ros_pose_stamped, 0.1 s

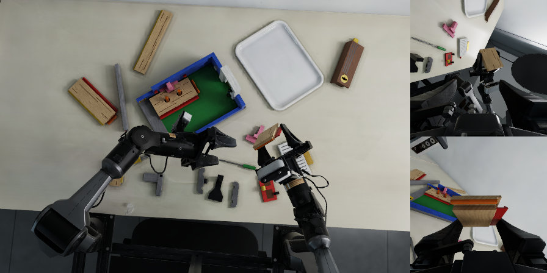R 297 -192 217, 88 42 -21, 47 -70 54, 73. L 242 -61 258, 0 -90 -43, 42 -39 82, 93. Camera 127 -26 1315, 14 1 -99, 7 -100 0
right_pose: {position: {x: 0.2973, y: -0.1916, z: 0.2169}, orientation: {x: 0.677, y: 0.384, z: 0.626, w: 0.043}}
right_gripper: {position: 0.0735}
left_pose: {position: {x: 0.2418, y: -0.0606, z: 0.2575}, orientation: {x: 0.827, y: 0.179, z: -0.116, w: 0.520}}
left_gripper: {position: 0.0927}

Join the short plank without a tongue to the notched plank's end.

right_pose: {position: {x: 0.2618, y: -0.1445, z: 0.2310}, orientation: {x: 0.531, y: 0.509, z: 0.672, w: 0.081}}
right_gripper: {position: 0.0328}
left_pose: {position: {x: 0.2383, y: -0.0637, z: 0.2624}, orientation: {x: 0.826, y: 0.168, z: -0.121, w: 0.525}}
left_gripper: {position: 0.0936}
